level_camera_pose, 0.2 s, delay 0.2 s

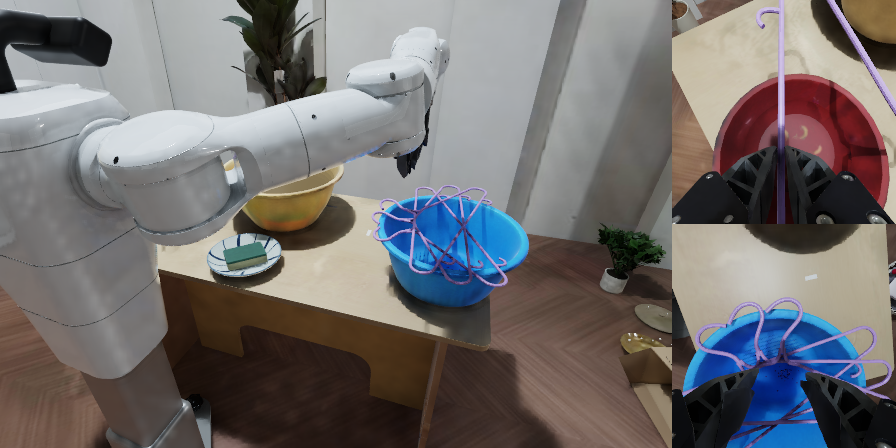R 180 347 837, 3 99 11, 56 -11 82, 44. L -628 473 1102, 35 90 26, 62 -1 -78, 6. Camera 637, 0 51 86, 100 0 0
R545587459503599511556489582044 L343618525535590526562499422006

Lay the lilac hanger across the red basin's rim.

R546589459505600507557491582044 L341620526532591527563500422000
